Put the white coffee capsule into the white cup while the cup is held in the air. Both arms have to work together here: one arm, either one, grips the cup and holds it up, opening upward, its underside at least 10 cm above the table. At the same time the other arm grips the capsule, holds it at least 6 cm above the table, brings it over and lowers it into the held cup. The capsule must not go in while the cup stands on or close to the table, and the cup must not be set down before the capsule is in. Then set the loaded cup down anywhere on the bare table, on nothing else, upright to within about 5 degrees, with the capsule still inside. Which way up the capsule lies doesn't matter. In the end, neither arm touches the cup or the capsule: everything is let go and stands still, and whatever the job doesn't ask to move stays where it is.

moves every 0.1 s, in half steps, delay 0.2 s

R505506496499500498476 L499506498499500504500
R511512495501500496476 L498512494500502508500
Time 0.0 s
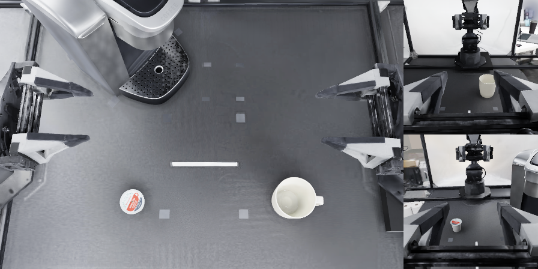C572 R541615295400495500500502600061 L460617296600496501501499400060

R519520488500500492487 L496518489500504515500
R524526482498500488500 L496522487502504518500
R524530482496498489500 L495522485502506520500
R518522484493500492500 L496506489502504512500
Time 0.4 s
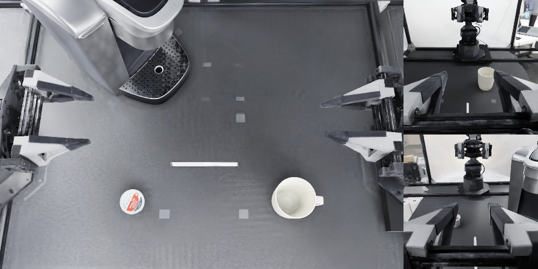C572 R543618294400499501501500600037 L459621296600504500500498400060

R519524486493504490500 L499504490501504510500
R527536479493504483500 L500514485502506518500
R536554474491504478500 L498526480502508527500
R545576469490504469500 L498540473502510535500
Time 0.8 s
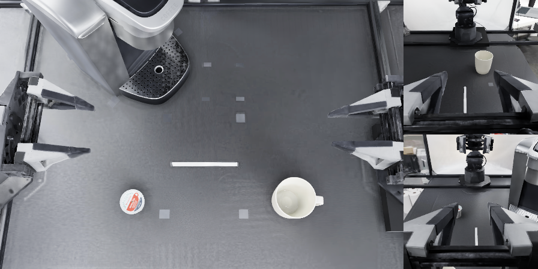C572 R546621292400503501501499600037 L458627294599516497497498400060

R548584466492502467500 L497550471504510539500
R531554480497502478500 L500530479501506525500
R527550485502502480500 L502532480505508524500
R527558487504506480500 L504540478505510530500
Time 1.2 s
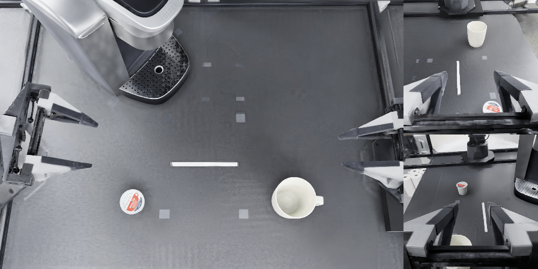C572 R553632286402518501502504600037 L457636290593537492493498400060

R521544481504500486500 L505530482503508524500
R521546474503498484500 L504534478503508524500
R525558480505504482500 L505544475505510530500
R519544481504500486500 L506532479503508522500
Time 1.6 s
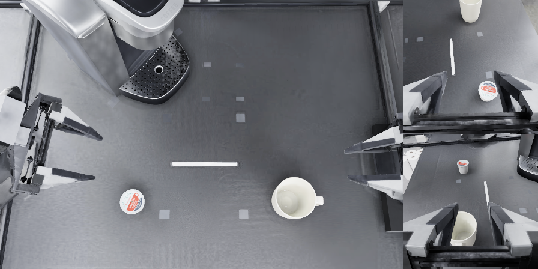C572 R558641283405530503504504600037 L456645287584553490489499401060

R520546477506498486500 L508536479503508524500
R519558481503502482500 L509548474504510528500
R517548480504500486500 L508536479505508522500
R514546479504498486500 L509536481505508522500
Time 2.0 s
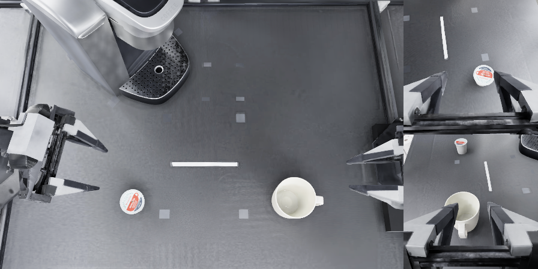C572 R561650280409540505507504600037 L456655284573567488484499401060

R513550481502500487500 L511536480507508521500
R515552481502500487500 L512540477505508524500
R512544484503498489500 L512532479503508518500
R508536485503496491500 L512524484502506514500
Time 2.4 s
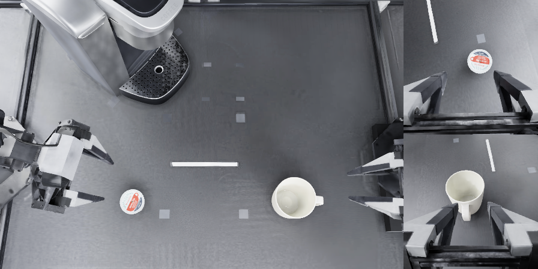C572 R564659277413549506509503600037 L456665280560579487480500402060

R505530490504498492500 L512516486503504510500
R504524492503498495500 L510510486502504508500
R503520495503498495500 L511506488501504504500
R503516495 L510504491501504504500
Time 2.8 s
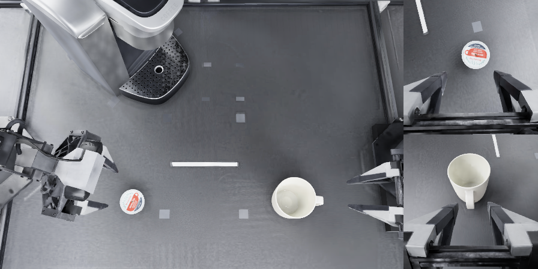C572 R566665275416555506508502600037 L456671278550586488477500403060

R503516497501500497500 L512502490
R503516497501500497500 L511502488501504502500
R503516495501498496500 L512500490501502502500
R501510496 L512494492
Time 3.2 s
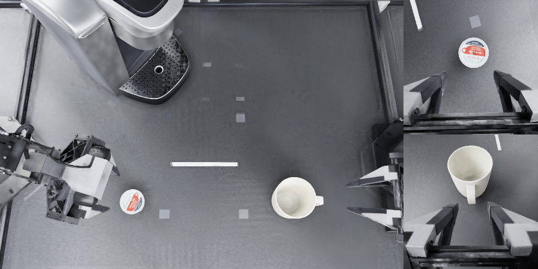C572 R567668274418557506509502600037 L456674277546588488476500403060

R499504498 L513490494
R499502503 L511488495
R497502503 L509488495
R497502503 L509486495
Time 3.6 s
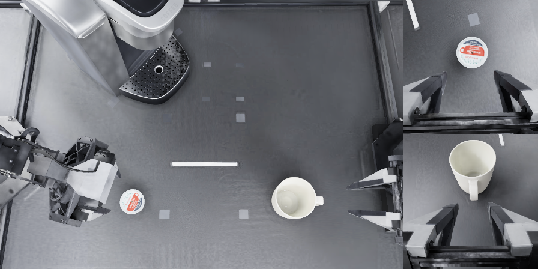C572 R567669273419558505508502600037 L457676277544589489475500403060

L511486495
L509488495
L506490498
L504494499
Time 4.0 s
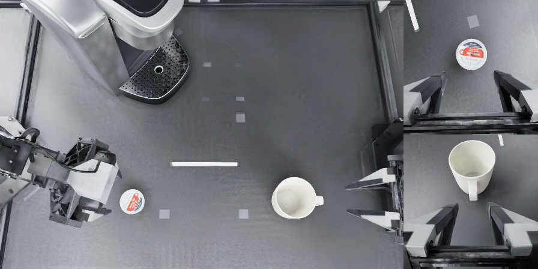C572 R567669273419558506508502600037 L457675276545589489475500403060

L502496499
hold
hold
hold
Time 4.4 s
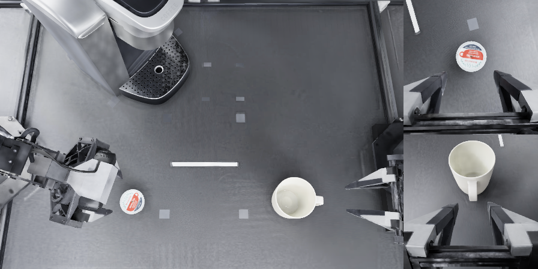C572 R567669273419558506508502600037 L458674276545588488475500403060

hold
R494510502 L504510499
R490522501 L509518495500502500500
R474538504500500500500 L517540493
R459546502503498501500 L522558491
R456544505 L525562492
R457538503504496499500 L523558493
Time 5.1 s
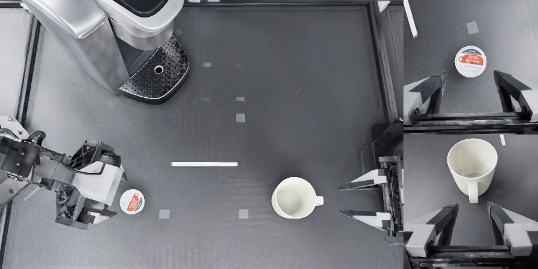C572 R563674273418557506508502600037 L460678275546588488475500403060

R468526499502494499500 L517542495
R479516498 L510530497
R488504495 L504518499
R494500495 L500512500
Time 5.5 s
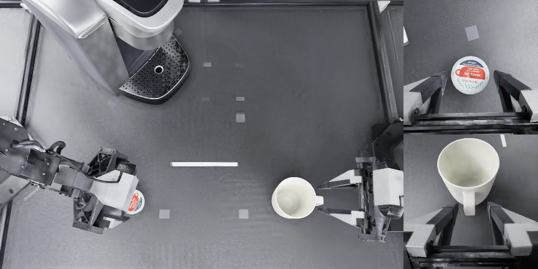C572 R557680275418557507508500600037 L464685274546588488475499403060

R497496497 L498508501
R497496497 L496506501
R497496499 L496506501
R497494499 L496506501
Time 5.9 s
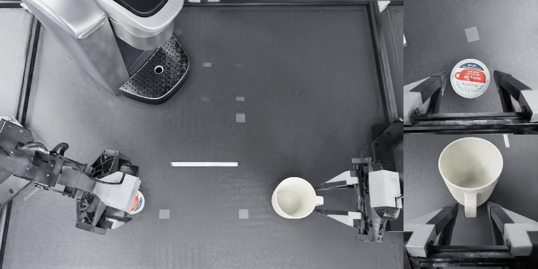C572 R556681274418557505506499600037 L465687274546588487474500403060

R497494497496502501463 L496504501501502502473
R497496499496502501463 L496504501501502502473
R497498499498500501478 L498502501500500500484
R499498496498500501485 L499502503501498502485
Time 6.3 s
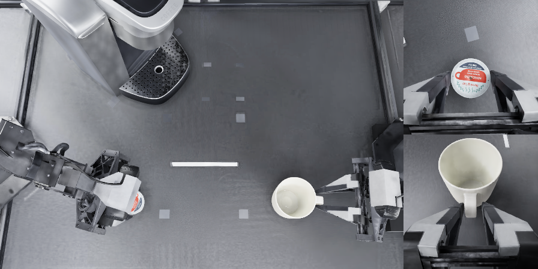C572 R556681274418557505507500600019 L465687274546588487474500404050

R499498496500500500485 L497504503501500502485
R499498498500500500485 L498502501
R499492498 L498488501
R497486499 L498474501
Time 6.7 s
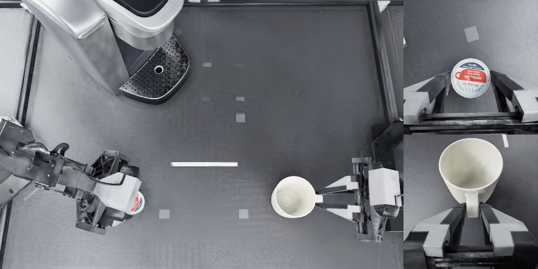C572 R556681274418557506508501600016 L465687274546588487473500404049

R490476495 L500444500
R483470493 L508418498
R484472495 L511414496
R474470491 L513414496
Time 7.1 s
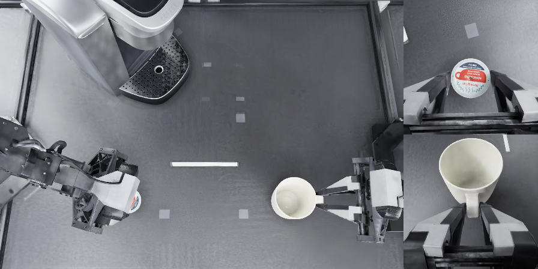C572 R555678274418557505506500600016 L464683274543589488474500404049

R467466487 L515410495
R460466485 L517406495
R452464479 L519406492
R446464475 L522404491
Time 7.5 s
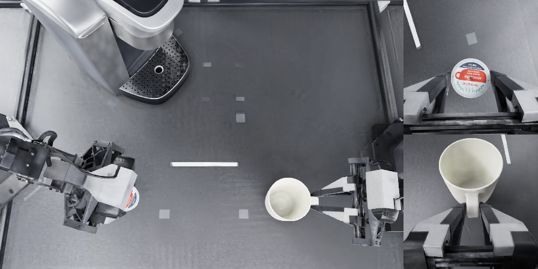C572 R550672272418557505507500600016 L465670274543589488474500403049

R442462476 L524404490
R438464475 L530406489498502494490
R433464473 L536406487498502494490
R432464471 L537410484
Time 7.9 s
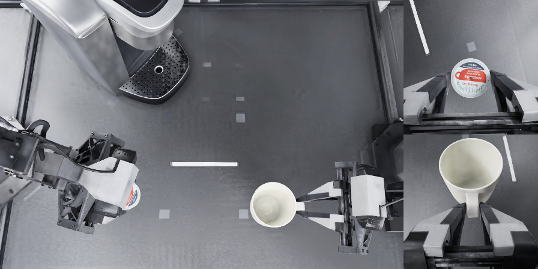C572 R541666269418557505507500600016 L468656273543589488474500403049

R432462471 L545418482
R432460471 L552426478
R432460471 L556428476
R440462475 L562440477
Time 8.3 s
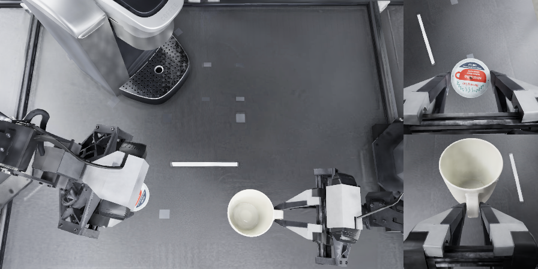C572 R530660265418558506507500600016 L475643271544589488474500404049

R449464476 L568448475
R456464478 L568456475
R468472485 L547464481
R477476488 L541472483499502496490
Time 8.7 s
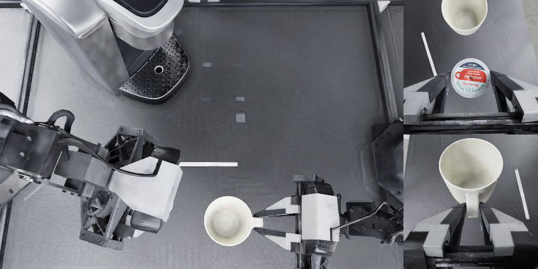C572 R521655261419558506507500600016 L485635267543589488473500404049

R485480492 L539478484
R487480492 L539480484
R489480493 L531478486498502494490
R491482492 L525478486498502494490
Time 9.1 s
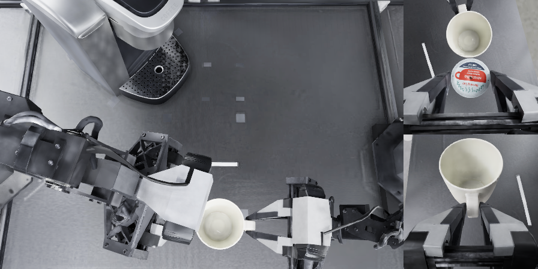C572 R518653260419558506507500600016 L492633265543589488473500404049

R491482492 L521478487
R492484494 L519478488
R492482494 L517478488
R490482495 L518480490
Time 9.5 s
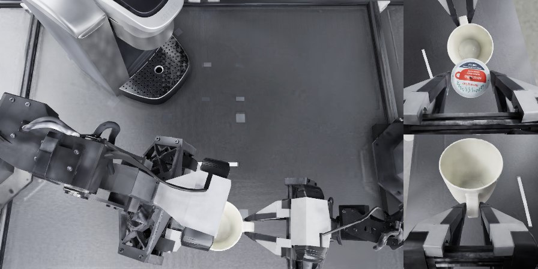C572 R517652259419558506507500600016 L497633263543589487473500404049

R492482494 L518480490
R492484494 L510480493
R494486494 L504480492
R494486494 L502478493
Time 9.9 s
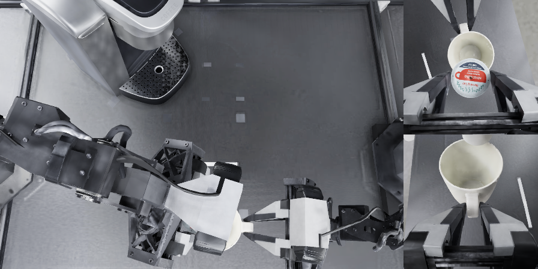C572 R516651259419558506507500600016 L500633263543589487473500404049

R494488495 L502478493
R494486494 L502480493
R494490495 L503478495
R497492497 L501482496
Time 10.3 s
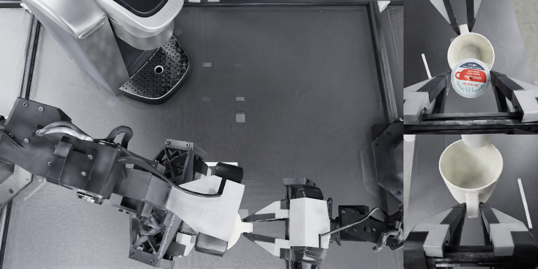C572 R516650259419558506507500600016 L500632262543589487473500404049

R499496498 L499486498
L498490501
L498490501
L500492500
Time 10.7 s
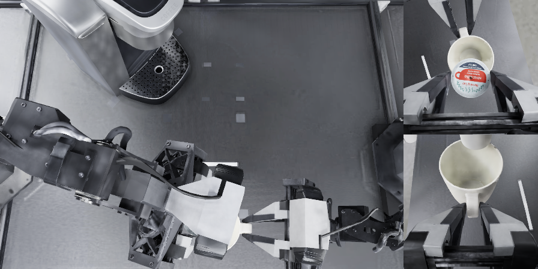C572 R516650259418558505507501600016 L500631262544589487472500404049

L500492500
L498494501
L500496500
hold
hold
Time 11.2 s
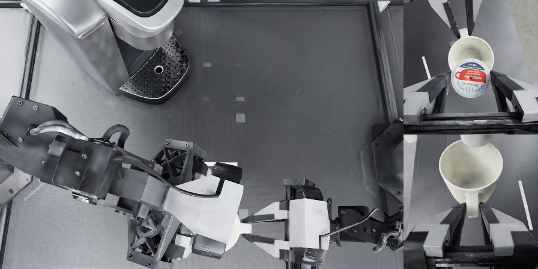C572 R516650259418557505507501600016 L500630262545588487472500404049

hold
L510506497
L519510494
L528530489
L534552487
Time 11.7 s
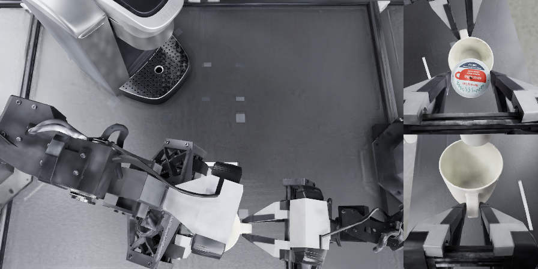C572 R516649259418557505507501600016 L501629262546588486472500404049

L528566489
L519568494
L507568496
L500570500502500506490
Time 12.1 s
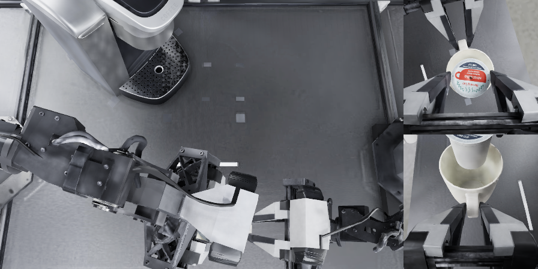C572 R516649259418557505507501600016 L506634260547587486472500404049

L498560501502500508490
L496548501502500508490
L496540501502500508490
L496534501502500506490
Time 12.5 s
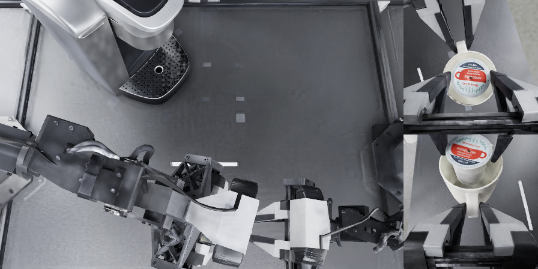C572 R516649259418557505507501600016 L507640259547587486472500404049

L496530501502500506490
L496530501502500506490
L494528502502500506490
L494528502502500508490
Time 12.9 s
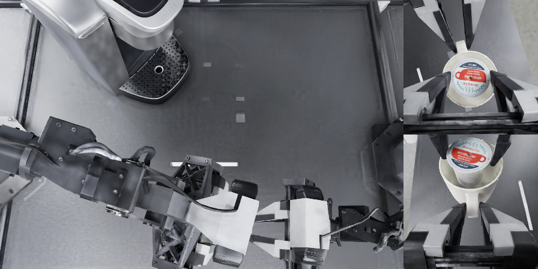C572 R516649259418557505507501600016 L507641259548587486472500404049

L496522501502500506514
L496514501501500504506
L498508501
L498506501
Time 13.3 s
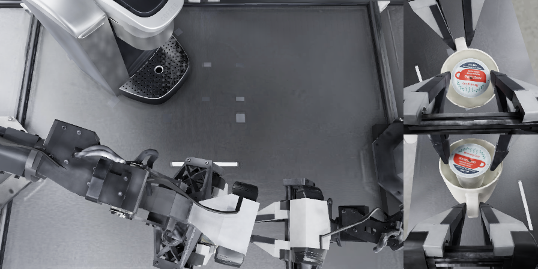C572 R516649259418557505507501600016 L506644259546588486472500404050

hold
hold
L498492501
L498480501
R486508496 L481460506
